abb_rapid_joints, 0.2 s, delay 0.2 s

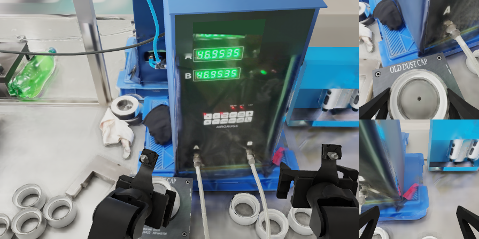R joints -2 5 -2 -121 -5 -1 54, 436 -225 172, 93 0 -37, 0 -100 -1, 99. L joints 5 -3 -16 122 6 -1 -76, 394 89 139, 71 -26 -65, -34 -94 0, 69. Camera 11 21 762, 69 3 -72, 3 -100 -1
T_ROB_R: MoveAbsJ [-1.6,4.7,-1.9,-120.6,-5.5,-1.2,53.9], vmax, fine, tool0;
T_ROB_R: g_MoveTo 99.0;
T_ROB_L: MoveAbsJ [4.7,-3.2,-16.4,122.0,6.0,-0.8,-75.9], vmax, fine, tool0;
T_ROB_L: g_MoveTo 68.6;

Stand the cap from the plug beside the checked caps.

T_ROB_L: MoveAbsJ [8.8,-3.2,-16.5,127.2,6.9,1.1,-78.9], vmax, fine, tool0;
T_ROB_L: g_MoveTo 27.9;
